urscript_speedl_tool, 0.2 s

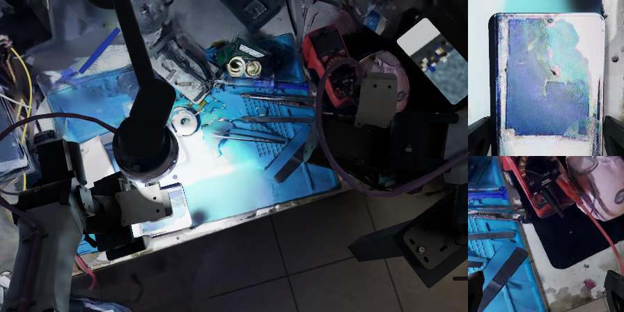R 191 761 227, 1 86 51, 100 3 -7, 89. L -160 857 102, 39 92 10, 27 -1 -96, 80. Camera 875, 0 97 23, 100 0 0

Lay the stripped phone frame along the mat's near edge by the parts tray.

speedl(in_tool([0.000, 0.000, 0.000, 0.00, 0.00, 0.00]), a=5) # right
rq_move(0) # right
speedl(in_tool([0.001, -0.001, -0.002, 0.00, 0.00, 0.00]), a=5) # left
rq_move(60) # left
